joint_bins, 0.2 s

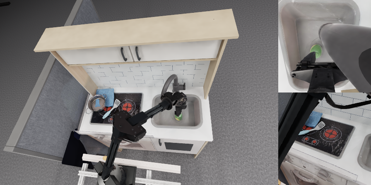R joints -39 38 -6 8 55 45, 336 -250 19, 12 3 -99, 99 2 12, 45. Camera 6 -251 764, 47 23 -85, 13 -97 -19

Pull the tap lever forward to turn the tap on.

124 124 126 158 117 106 220
